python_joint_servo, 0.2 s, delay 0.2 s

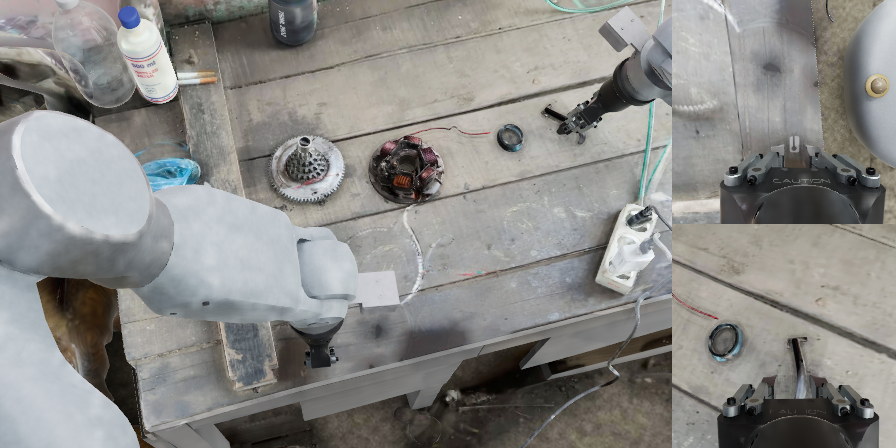R joints 20 59 -115 28 101 -23 -39, 660 -420 19, 28 15 -95, 46 -89 -1, 37. L joints -42 -85 119 -96 -82 31 8, 379 52 19, 0 0 -100, -100 8 0, 22. Camera 111 87 1006, 42 -9 -90, -22 -98 0
right.servo_j([0.351, 1.035, -2.014, 0.485, 1.761, -0.402, -0.685])
right.gripper.move(0.037)
left.servo_j([-0.737, -1.481, 2.069, -1.668, -1.434, 0.539, 0.143])
left.gripper.move(0.022)

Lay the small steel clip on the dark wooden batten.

right.servo_j([0.480, 0.956, -2.033, 0.675, 1.738, -0.419, -0.620])
left.servo_j([-0.729, -1.484, 2.069, -1.662, -1.434, 0.539, 0.139])
